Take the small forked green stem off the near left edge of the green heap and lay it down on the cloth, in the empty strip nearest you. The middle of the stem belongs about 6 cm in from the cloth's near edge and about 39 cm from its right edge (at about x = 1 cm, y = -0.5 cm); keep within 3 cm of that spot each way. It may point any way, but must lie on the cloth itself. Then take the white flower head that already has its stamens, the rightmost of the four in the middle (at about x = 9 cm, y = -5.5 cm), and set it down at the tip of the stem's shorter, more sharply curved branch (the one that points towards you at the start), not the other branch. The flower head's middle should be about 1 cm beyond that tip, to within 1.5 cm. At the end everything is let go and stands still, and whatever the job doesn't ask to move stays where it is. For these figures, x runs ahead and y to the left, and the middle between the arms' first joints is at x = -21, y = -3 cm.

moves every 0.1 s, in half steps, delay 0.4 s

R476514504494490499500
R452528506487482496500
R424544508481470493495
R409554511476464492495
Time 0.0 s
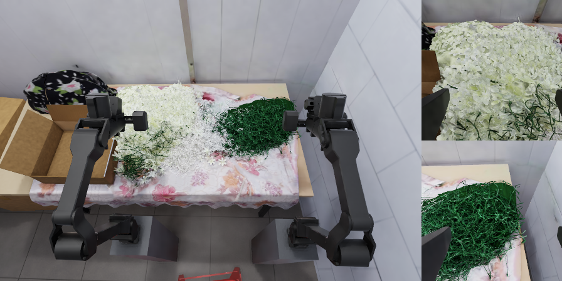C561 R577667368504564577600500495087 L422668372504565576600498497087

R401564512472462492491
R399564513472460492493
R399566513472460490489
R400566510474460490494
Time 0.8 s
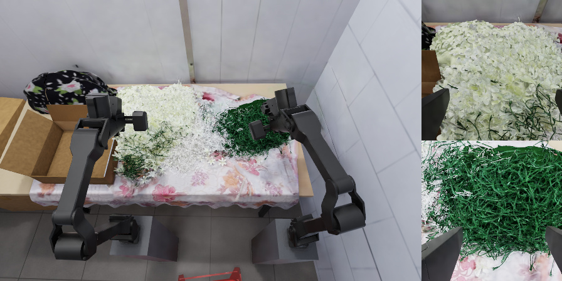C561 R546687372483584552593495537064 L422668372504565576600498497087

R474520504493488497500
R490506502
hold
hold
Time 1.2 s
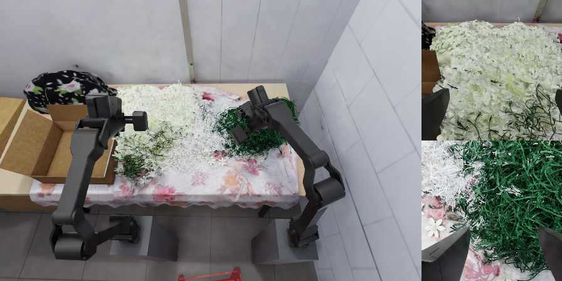C561 R529699373477592533581499558053 L422668372504565576600498497087

hold
R499514496499492492486
R500532488499484480486
R500550488499476470477
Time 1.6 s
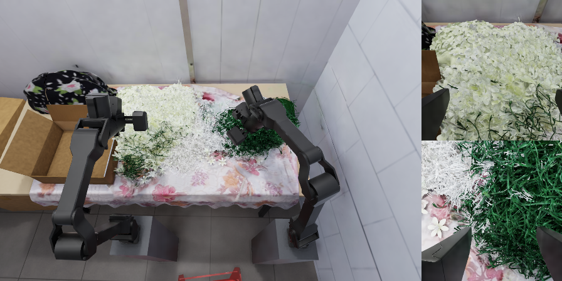C561 R527701374477592530579500562053 L422668372504565576600498497087

R499560492498472466484
R500552502499476470487
R501540506498480476507
R501518506500490488500
R500506502
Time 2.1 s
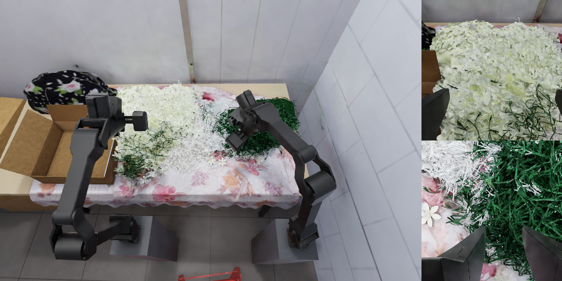C561 R527708372487595527570490571019 L422668372504565576600498497087

hold
hold
hold
R491510510
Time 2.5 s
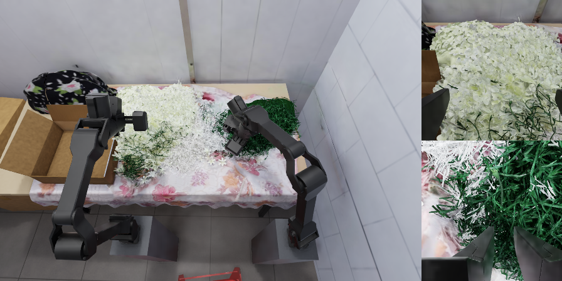C561 R527715373497597525559481579016 L422668372504565576600498497087

R483522519
R478536524
R478542524
R485538519
R494532511
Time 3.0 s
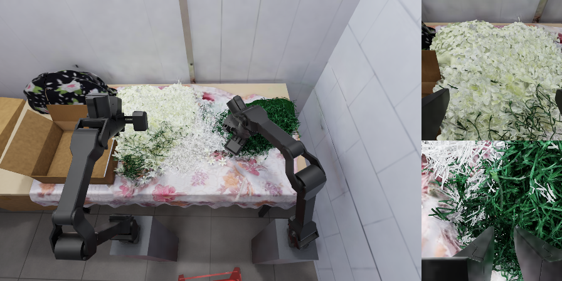C561 R526716374497597526559481578016 L422668372504565576600498497087

R497518505500500500484
R500508502500500500484
hold
hold
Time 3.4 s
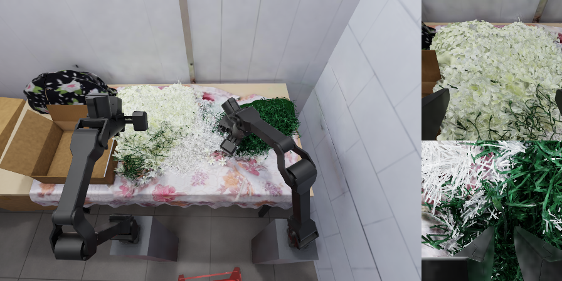C561 R522723378497597526559481578016 L422668372504565576600498497087

hold
hold
hold
hold
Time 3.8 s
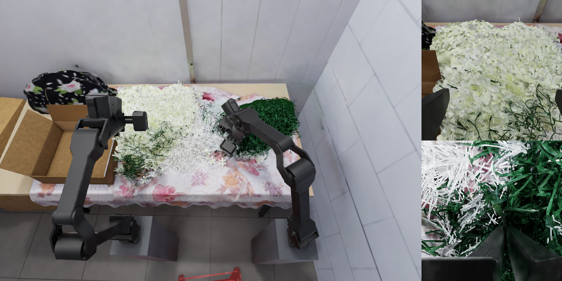C561 R522725378496597526559481578002 L422668372504565576600498497087

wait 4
R500486498
R499474496
R499460496
R499458496
R500474498
R500490500
hold
hold
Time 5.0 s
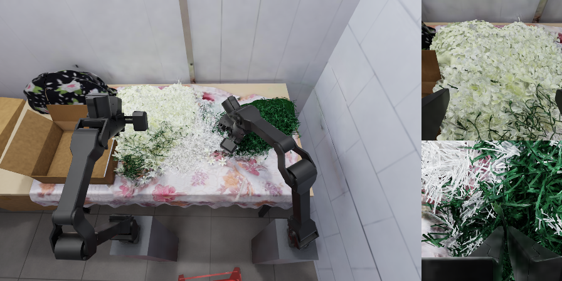C561 R522720378497597526559481578002 L422668372504565576600498497087

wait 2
R486490486498494498498
R473482470495488497498
R456482453491468493498
R448488444486452490498
R441496439484442487498
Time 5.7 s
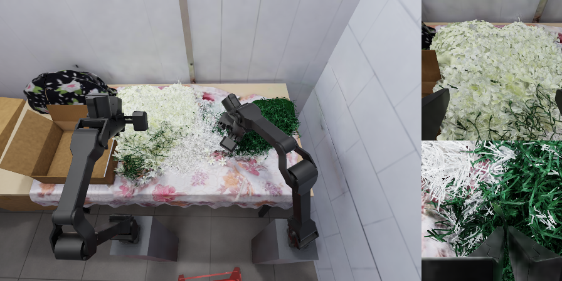C561 R522717377496597525559481578002 L422668372504565576600498497087

R441502435484440487498
R439508435484440488498
R441510437484440488498
R441516439484440487498
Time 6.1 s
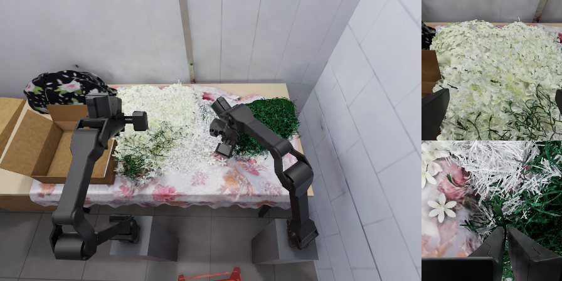C561 R513714368497598518537485591002 L422668372504565576600498497087

R443522436482440487498
R443526438482442489498
R445532440484442488498
R448544446484440487498
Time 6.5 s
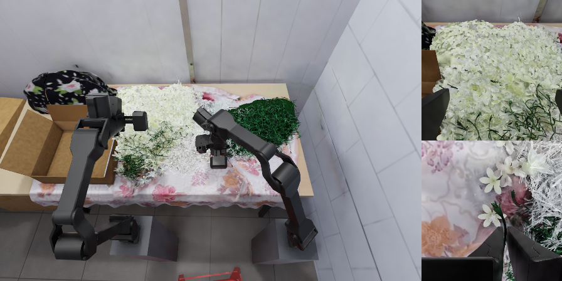C561 R501716355501600505496495600002 L422668372504565576600498497087

R453552449484440487498
R468556465489460492498
R478556477495482497498
R490548489
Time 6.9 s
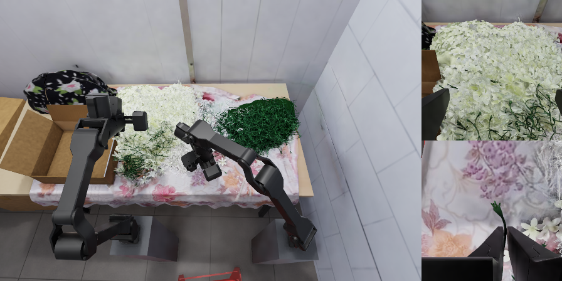C561 R489722343509599495456508589002 L422668372504565576600498497087

R495536495
R498518498500500500514
R500506500500500500511
R502502500500500498509
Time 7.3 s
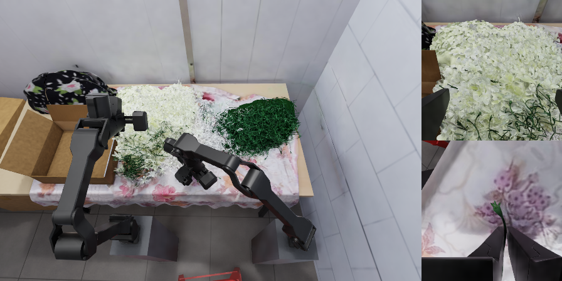C561 R483733337516598491437517576002 L422668372504565576600498497087

hold
hold
hold
hold
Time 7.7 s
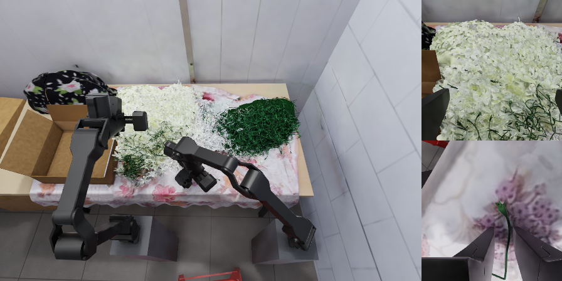C561 R483736336516598491437518575013 L422668372504565576600498497087

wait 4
R507480505
R514460512
R524458524503520504513
R535464529505542503513
R539478530509558505514
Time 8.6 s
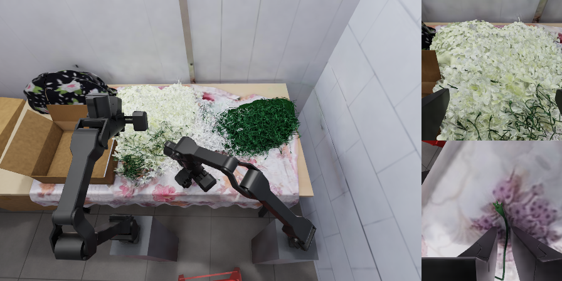C561 R483736336516598491437517575011 L422668372504565576600498497087

R537484530509562505507
R539490528509562505513
R538492532509562505507
R539496530507562505511
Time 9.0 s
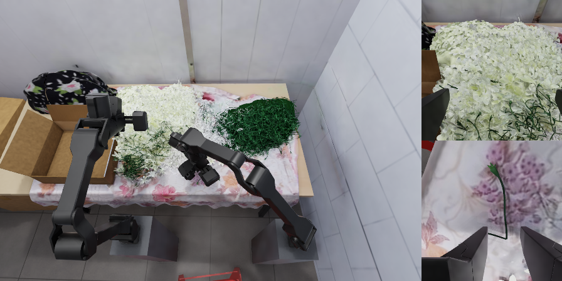C561 R489729341514599491451515586027 L422668372504565576600498497087

R538498532509564505505
R538506532509564505500
R536508533509562505500
R531514527509558505500
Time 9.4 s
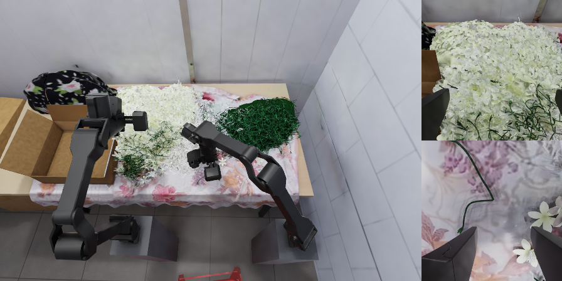C561 R496727347508599493492508599044 L422668372504565576600498497087

R528520522509556503500
R514514510504532501500
R505504503500510502500
R500496500
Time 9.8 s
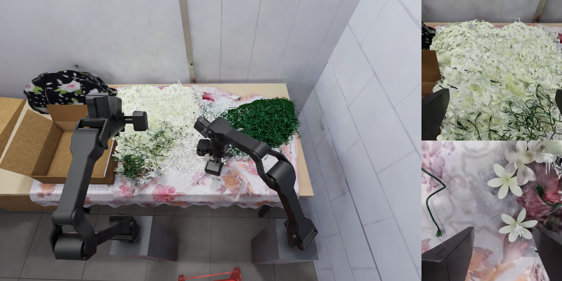C561 R503728352503600496530503595048 L422668372504565576600498497087

hold
hold
hold
hold
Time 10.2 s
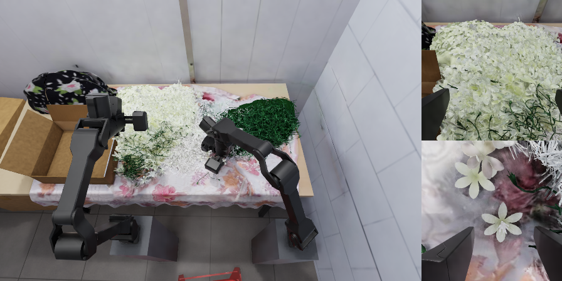C561 R507731355501600499552500586048 L422668372504565576600498497087

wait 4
R498502500
R498508500
R498510500
R500510500
R498508500
R500508500
R500510498
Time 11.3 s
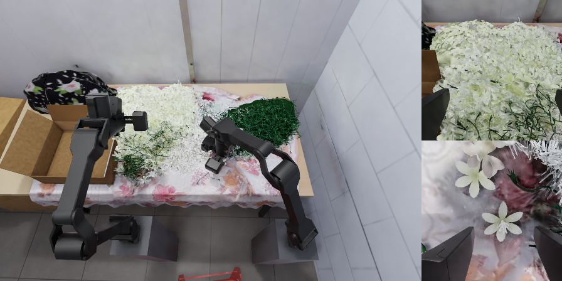C561 R507732355501600499552500586048 L422668372504565576600498497087

R502510500
R500510500
R500508498
R500506500
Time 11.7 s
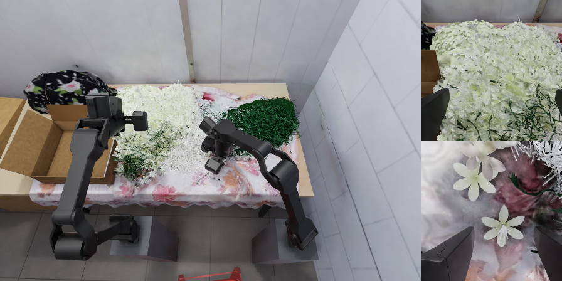C561 R506733355501600499552500586048 L422668372504565576600498497087

R500508500
R500510500
R500512498
R500508500
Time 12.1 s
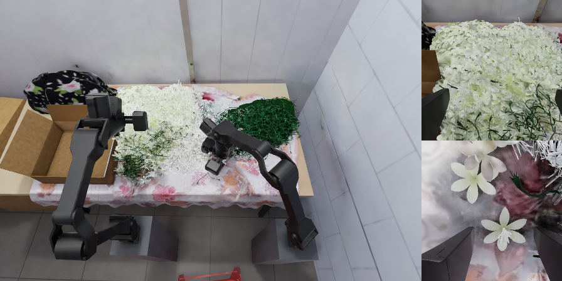C561 R506735355501600499552500586048 L422668372504565576600498497087

R500508500
R500500500
R500500500
hold
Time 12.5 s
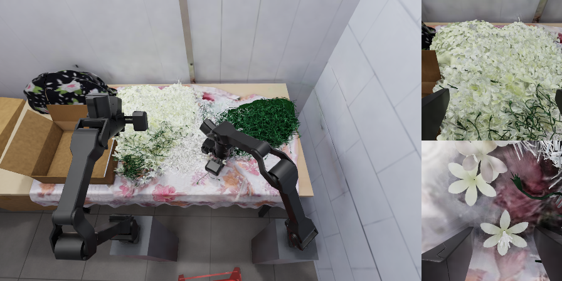C561 R506736355501600499552500586048 L422668372504565576600498497087

hold
R500500500500500500476
R500500500500500502476
R500500500500500500489
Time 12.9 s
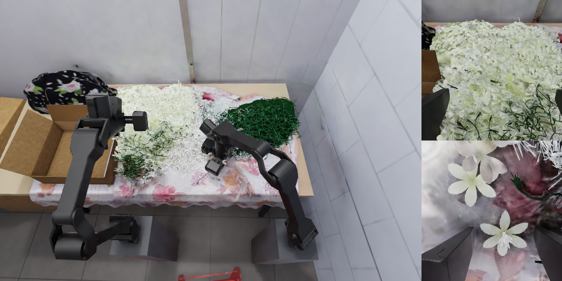C561 R506736355501600499552500586048 L422668372504565576600498497087

R500500500500500500495
R500498500500500500495
R500502498500500500495
R500500500500500500505
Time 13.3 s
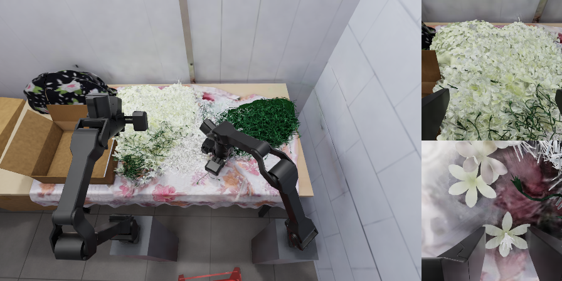C561 R506736355500600500552500586029 L422668372504565576600498497087

R501480494
R500462490
R500452465502520500500
R501452443502538500500
